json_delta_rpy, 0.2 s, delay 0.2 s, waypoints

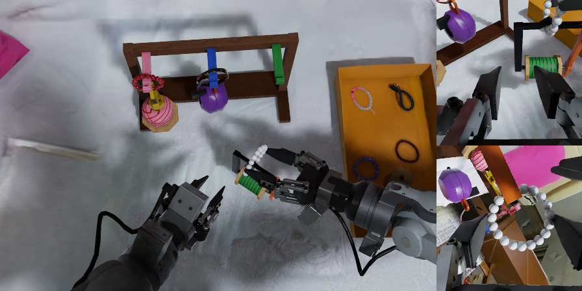R 452 -10 238, 38 90 -22, -75 44 48, 66. L 410 66 214, 73 -42 -54, -49 -87 0, 35. Camera 146 40 1229, 32 2 -95, 7 -100 0

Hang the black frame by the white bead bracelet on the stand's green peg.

{"right": {"position": {"x": 1.9, "y": -0.6, "z": 0.1}, "rotation": {"roll": 0.0, "pitch": 0.0, "yaw": -0.9}, "grip": 0.26}, "left": {"position": {"x": -0.8, "y": -2.1, "z": 3.2}, "rotation": {"roll": -0.7, "pitch": -0.6, "yaw": -0.7}, "grip": 0.36}}
